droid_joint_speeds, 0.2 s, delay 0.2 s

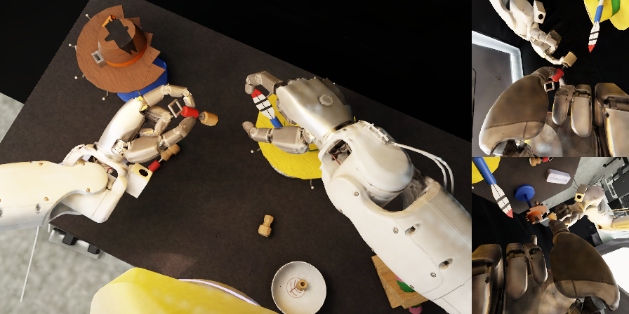R joints 102 -31 -14 95 -65 -3 -7, 456 113 323, -13 67 -73, -92 -35 -16, 45, tips -47 -67 197, -45 -123 201, -22 -78 100, -2 -81 93, 16 -87 81. L joints 73 -83 -17 125 -20 -50 39, 407 197 323, 51 -86 7, 86 51 -6, 12, tips -40 84 187, -39 110 193, -20 79 100, 0 81 94, 18 85 83. Camera 246 37 955, 20 10 -98, 45 -90 0

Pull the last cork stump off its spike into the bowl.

[0.00, 0.00, 0.00, 0.00, 0.00, 0.00, 0.00, 0.54, 0.000, 0.000, 0.000, 0.000, 0.000, 0.000, 0.000, 0.000, 0.000, 0.000, 0.000, 0.000, 0.000, 0.000, 0.000, 0.03, -0.01, -0.04, 0.01, -0.10, -0.01, -0.07, 1.00, 0.000, 0.000, 0.000, 0.000, 0.000, 0.000, 0.000, 0.000, 0.000, 0.000, 0.000, 0.000, 0.000, 0.000, 0.000]
